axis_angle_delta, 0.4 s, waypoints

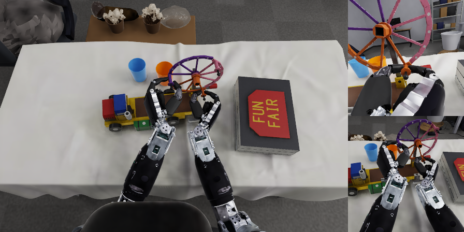R 505 -124 107, 99 12 1, 12 -98 -14, 8, tips 28 26 141, 16 57 138, 2 26 75, -14 30 76, -32 34 79. L 495 -18 188, 89 -43 15, 38 89 25, 15, tips -16 29 139, -5 68 135, 6 33 70, 22 35 69, 39 39 69. Camera 112 -23 772, 42 0 -91, -1 -100 0

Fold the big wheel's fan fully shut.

right position: 0.1 -1.5 0.7; rotation: -1.00 -0.09 0.00 12.4; gripper: 0.0; thumb: 0.0 0.0 0.0; index: 0.0 0.0 0.0; middle: 0.0 0.0 0.0
left position: 0.0 0.0 0.0; gripper: 0.0; thumb: 0.0 0.0 0.0; index: 0.0 0.0 0.0
